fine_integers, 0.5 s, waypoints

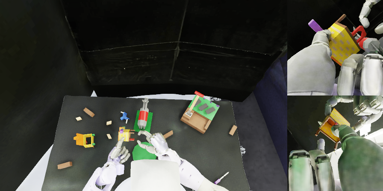R 405 46 171, 30 93 -23, -86 16 -49, 29, tips -41 -84 195, -37 -118 193, -18 -81 94, 4 -77 91, 19 -89 78. L 393 120 186, 66 -62 42, 42 -17 -89, 66, tips -52 65 198, -52 145 197, -19 77 97, 5 76 97, 19 85 80. Camera 75 38 1285, 47 -2 -88, -2 -100 1
40456,4620,17057,-14252,11524,5164,2870,-4084,-8404,19467,-3728,-11774,19318,-1781,-8086,9375,377,-7746,9107,1901,-8914,7758,39273,12046,18599,-4387,12861,-18883,6584,-5215,6508,19760,-5162,14526,19689,-1917,7720,9726,458,7590,9722,1861,8544,8044

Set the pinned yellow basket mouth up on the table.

40456,4614,17062,-14254,11513,5170,3088,-4073,-8436,19454,-3710,-11724,19301,-1781,-8086,9375,377,-7746,9107,1901,-8914,7758,38982,12102,17531,-6282,11950,-20327,4805,-5239,6455,19761,-5161,14526,19689,-1915,7717,9729,458,7590,9722,1861,8544,8044
